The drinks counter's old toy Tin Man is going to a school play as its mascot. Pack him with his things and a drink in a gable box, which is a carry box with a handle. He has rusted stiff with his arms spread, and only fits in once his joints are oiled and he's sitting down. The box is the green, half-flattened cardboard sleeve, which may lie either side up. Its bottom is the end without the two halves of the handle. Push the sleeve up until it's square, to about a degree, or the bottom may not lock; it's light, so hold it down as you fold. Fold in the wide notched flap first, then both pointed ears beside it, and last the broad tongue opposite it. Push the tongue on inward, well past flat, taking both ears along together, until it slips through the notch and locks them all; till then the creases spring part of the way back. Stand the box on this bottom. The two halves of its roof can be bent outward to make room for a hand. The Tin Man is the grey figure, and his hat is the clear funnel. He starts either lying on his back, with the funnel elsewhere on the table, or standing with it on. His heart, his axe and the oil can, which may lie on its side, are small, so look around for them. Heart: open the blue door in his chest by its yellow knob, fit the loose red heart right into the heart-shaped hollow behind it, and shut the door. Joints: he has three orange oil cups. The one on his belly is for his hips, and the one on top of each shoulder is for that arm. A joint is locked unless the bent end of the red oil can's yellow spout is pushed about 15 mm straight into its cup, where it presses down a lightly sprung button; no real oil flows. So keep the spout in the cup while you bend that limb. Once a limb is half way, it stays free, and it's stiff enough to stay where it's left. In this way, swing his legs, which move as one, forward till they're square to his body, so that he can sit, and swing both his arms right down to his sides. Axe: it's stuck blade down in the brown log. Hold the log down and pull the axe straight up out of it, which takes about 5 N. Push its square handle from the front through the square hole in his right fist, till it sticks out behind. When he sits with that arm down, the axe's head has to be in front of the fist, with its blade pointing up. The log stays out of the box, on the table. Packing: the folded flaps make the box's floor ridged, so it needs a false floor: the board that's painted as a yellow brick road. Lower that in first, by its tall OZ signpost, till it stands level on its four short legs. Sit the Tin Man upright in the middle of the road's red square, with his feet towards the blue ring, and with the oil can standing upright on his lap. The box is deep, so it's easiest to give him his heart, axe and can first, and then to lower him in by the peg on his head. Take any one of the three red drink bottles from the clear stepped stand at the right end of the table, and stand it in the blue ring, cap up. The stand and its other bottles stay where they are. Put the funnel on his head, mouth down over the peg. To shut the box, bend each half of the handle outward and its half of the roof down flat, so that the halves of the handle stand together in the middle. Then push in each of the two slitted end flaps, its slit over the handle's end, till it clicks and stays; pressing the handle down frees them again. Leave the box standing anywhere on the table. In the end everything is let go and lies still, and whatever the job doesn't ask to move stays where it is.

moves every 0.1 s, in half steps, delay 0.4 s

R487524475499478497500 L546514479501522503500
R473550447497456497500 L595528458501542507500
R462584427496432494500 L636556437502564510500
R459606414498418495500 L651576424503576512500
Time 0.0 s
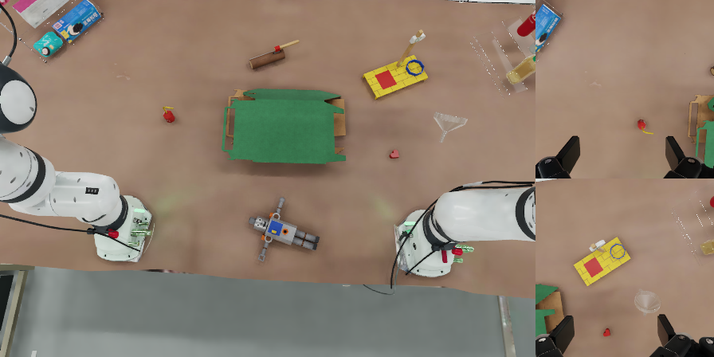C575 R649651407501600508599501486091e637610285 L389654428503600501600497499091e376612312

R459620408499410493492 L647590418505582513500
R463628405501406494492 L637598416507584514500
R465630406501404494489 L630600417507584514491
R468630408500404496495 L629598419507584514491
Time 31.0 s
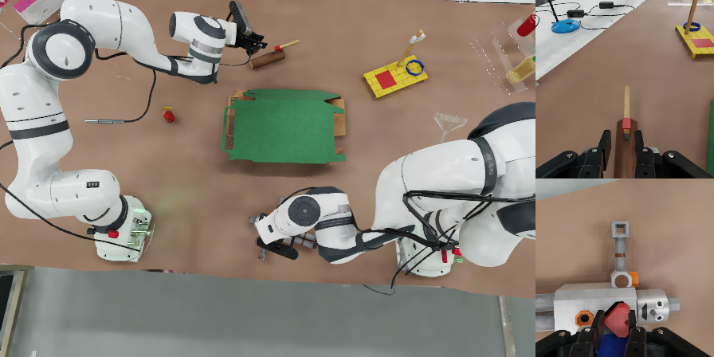C575 R506761278485599503407485532030e602618284 L497747447575559531538499408029e381653362

R513500495
R513500495
R513500495
R513500495
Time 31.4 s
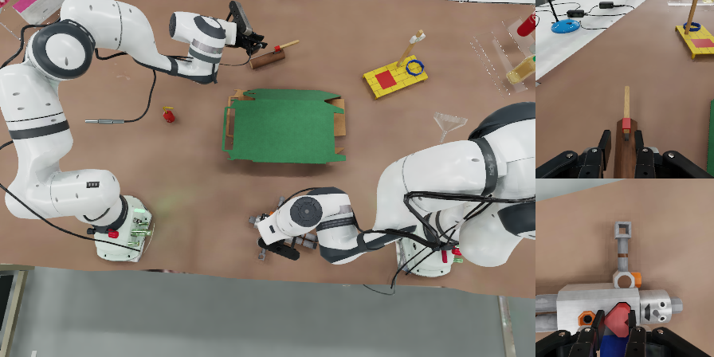C575 R507762278485599503407485532030e602617284 L497747447575559531538499408029e381653362

R513500495
R511502496
R508502497
R505502498
R504502500
R503502499
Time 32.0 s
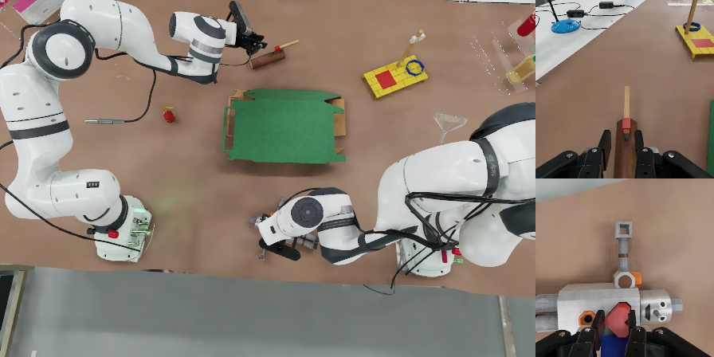C575 R508761277485599503407485532030e603617284 L497747447575559531538499408029e381653362

hold
R502504501497502492490
R502506501495502487490
R502506501493500482490
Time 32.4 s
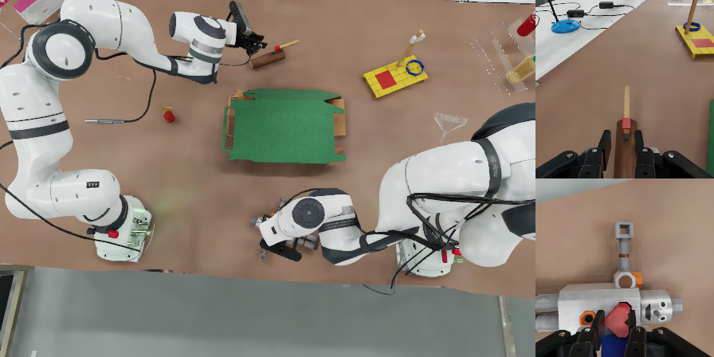C575 R508761277485599503407485532030e603617284 L497747447575559531538499408029e381653362

R500508500493496477490
R493508501491496476490
R488508503491496476490
R483508504493496482490
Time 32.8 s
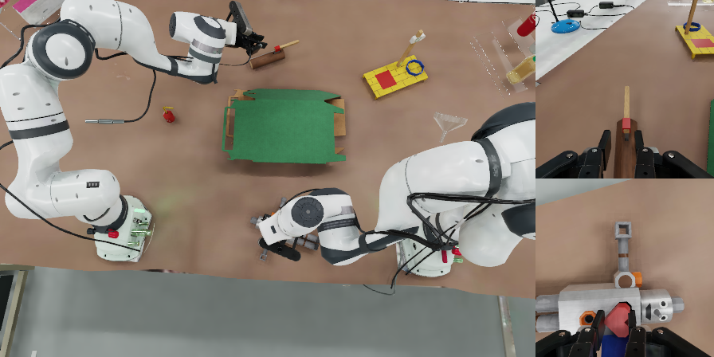C575 R509761277488599502407488535030e603617284 L497747447575559531538499408029e381653362

R483508504494494489490
R483506504494494493490
R483504504496494494490
R483502504495496496490
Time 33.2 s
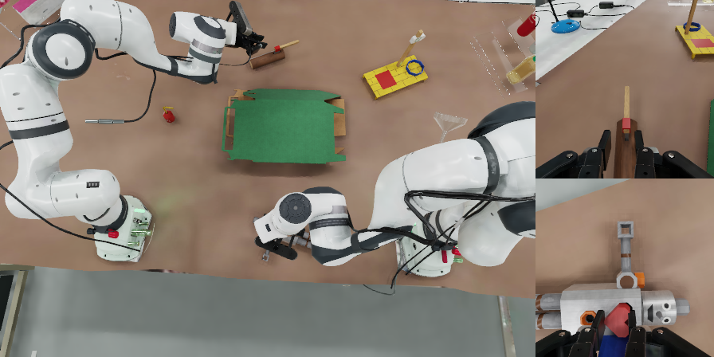C575 R511762277498600499407498536030e602618285 L497747447575559531538499408029e381653362

R483502504495496496490
R483502504497496497490
R483502504497494497490
R483502504497494497490
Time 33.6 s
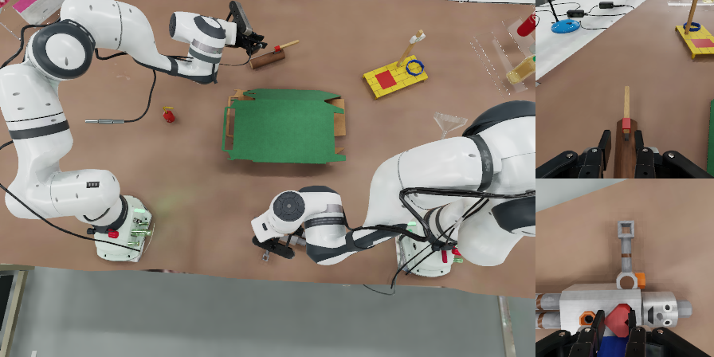C575 R511762277499600498406500535030e600618285 L497747447575559531538499408029e381653362

R483502504497494497490
R483502504497494497490
R483502504497496497490
R483500504
R485500504
R486498503
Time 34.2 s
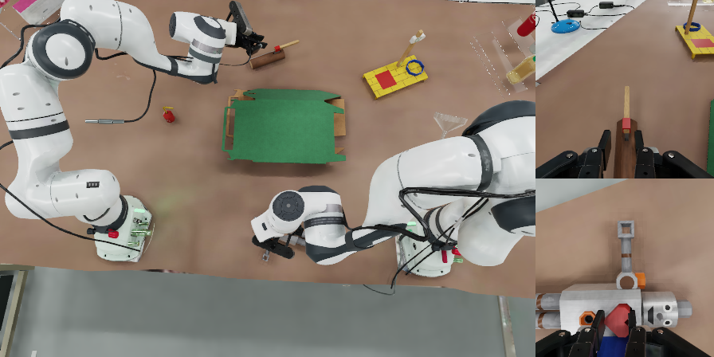C575 R511762277500600498406500535030e600619286 L497747447575559531538499408029e381653362

R486498503
R486498503
R486498503
R486498503
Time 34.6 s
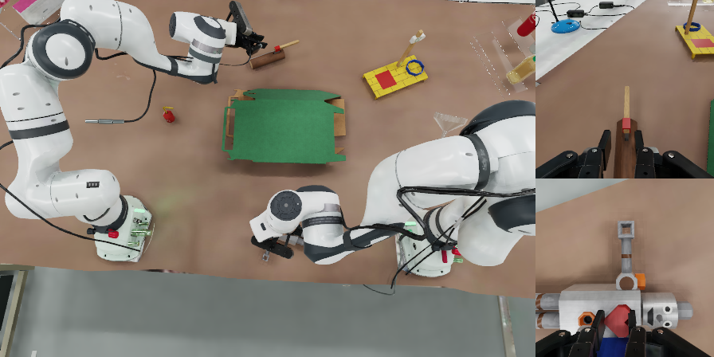C575 R510763277500600498406501534030e599619286 L497747447575559531538499408029e381653362

R486498503
R488498503
R488498501
R490498502
R493498501
R493498501
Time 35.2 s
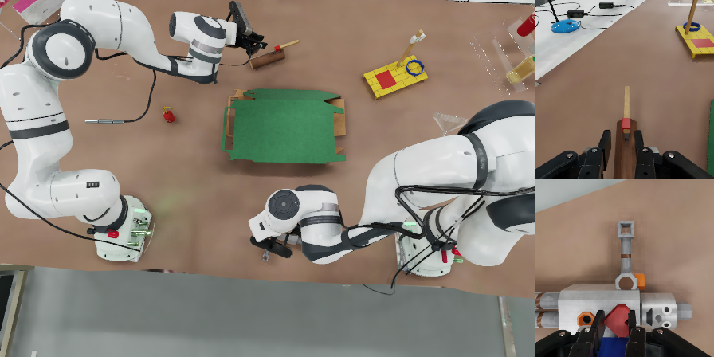C575 R510763277502600497406503534030e599619286 L497747447575559531538499408029e381653362

R493498501
R495498502
R495498502499500502514
R495498502499500502508
R495498502499500502508
hold
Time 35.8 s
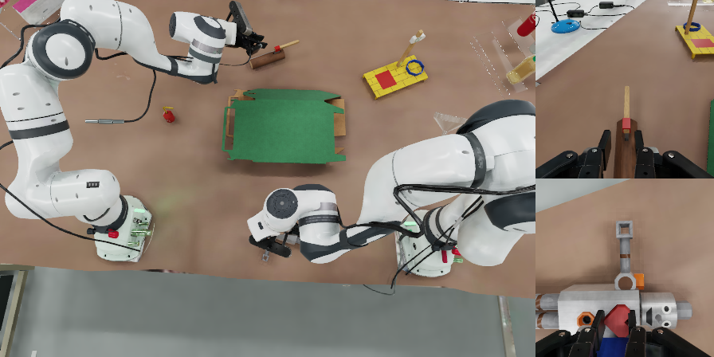C575 R509763277502600497406503534030e598620287 L497747447575559531538499408029e381653362

hold
hold
R503500499
R503500499
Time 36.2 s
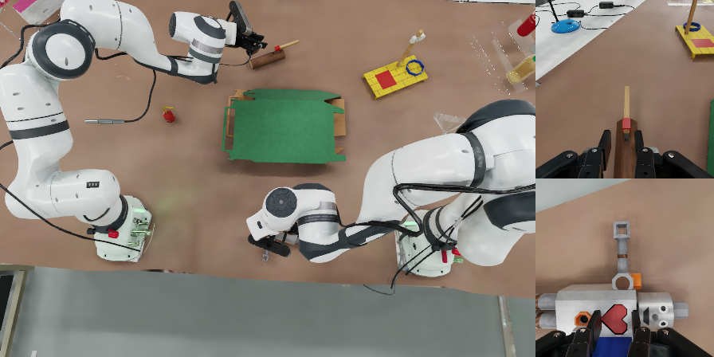C575 R508762277501600496406502533037e598620287 L497747447575559531538499408029e381653362

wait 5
R504480500
R504458500
R504438502
R507422505
R507436505
R508456506
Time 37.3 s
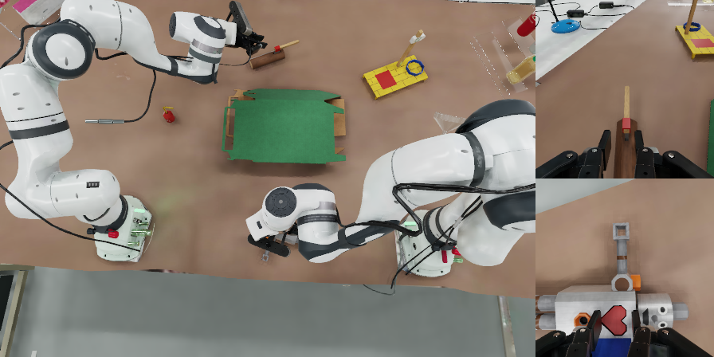C575 R508762277501600495406502534037e599619286 L497747447575559531538499408029e381653362

R509476504
R511488505
R511494505
R511494505
